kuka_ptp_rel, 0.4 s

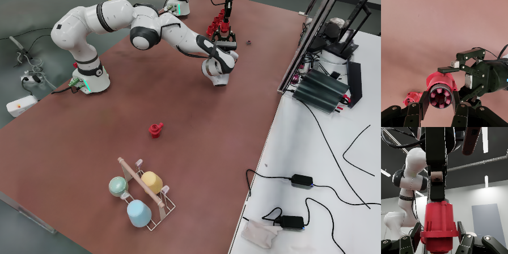R joints 18 70 12 -67 104 77 -136, 538 37 260, -32 79 53, 93 37 2, 59. L joints -44 35 -2 -65 2 99 -65, 535 36 313, 1 4 -100, 37 -93 -3, 35. Camera 853 -1126 859, -22 56 -80, 89 44 6

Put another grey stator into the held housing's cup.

R: GRIP(19.0)
L: PTP_REL {A1 -0.03, A2 -0.12, A3 -0.04, A4 -0.20, A5 0.01, A6 0.08, A7 -0.05}
L: GRIP(0.2)
